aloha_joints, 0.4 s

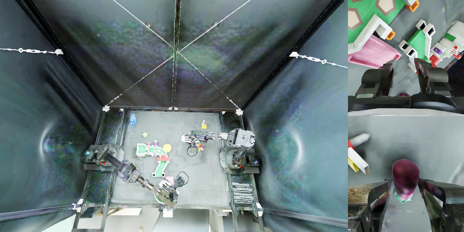R joints -22 11 28 -5 49 -108, 146 -146 25, 8 0 -100, -1 100 0, 32. L joints -30 48 -38 26 108 -77, -158 35 80, 60 20 -77, 48 68 55, 31. Camera -234 9 1226, 45 -1 -90, 2 -100 2
[-0.523, 0.840, -0.663, 0.455, 1.891, -1.350, 0.48, -0.377, 0.183, 0.496, -0.087, 0.858, -1.880, 0.49]

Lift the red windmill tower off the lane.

[-0.539, 0.815, -0.530, 0.639, 1.907, -1.622, 0.49, -0.377, 0.183, 0.496, -0.087, 0.858, -1.880, 0.00]
